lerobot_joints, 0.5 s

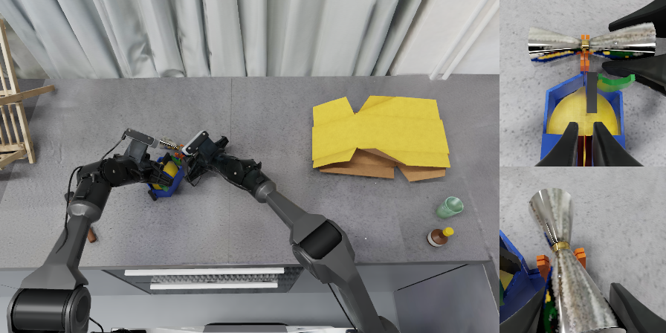R joints 38 136 -114 40 18 -46, 487 154 38, 52 67 -52, 79 -61 1, 42. L joints -2 93 -72 -22 43 36, 415 228 93, 52 -25 -82, -43 -90 0, 9. Camera 6 -14 864, 47 0 -88, 0 -100 0
{"right_j1.pos": 38.1, "right_j2.pos": 135.5, "right_j3.pos": -113.8, "right_j4.pos": 40.2, "right_j5.pos": 18.2, "right_j6.pos": -46.2, "right_grip.pos": 42, "left_j1.pos": -1.9, "left_j2.pos": 92.5, "left_j3.pos": -72.2, "left_j4.pos": -22.4, "left_j5.pos": 43.3, "left_j6.pos": 36.0, "left_grip.pos": 9}

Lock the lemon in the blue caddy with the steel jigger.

{"right_j1.pos": 38.4, "right_j2.pos": 133.4, "right_j3.pos": -110.7, "right_j4.pos": 51.8, "right_j5.pos": 15.4, "right_j6.pos": -57.2, "right_grip.pos": 31, "left_j1.pos": -1.9, "left_j2.pos": 92.5, "left_j3.pos": -72.2, "left_j4.pos": -22.4, "left_j5.pos": 43.3, "left_j6.pos": 36.0, "left_grip.pos": 2}
